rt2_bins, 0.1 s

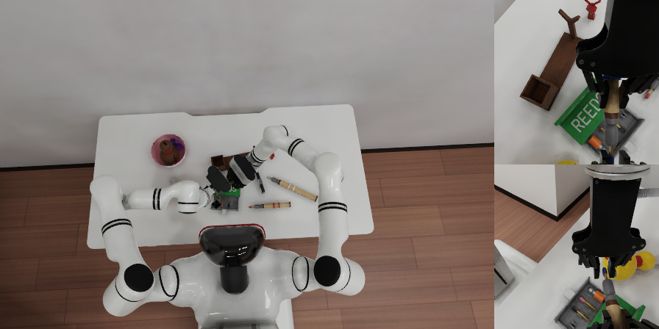R 322 18 164, -24 52 -82, 82 56 12, 16. L 280 79 151, 22 -12 -97, -82 -56 -12, 16. Camera 42 -31 1300, 30 -2 -95, -6 -100 0

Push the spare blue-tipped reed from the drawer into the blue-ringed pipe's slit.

0 128 128 128 128 128 128 255 128 128 129 127 128 128 182
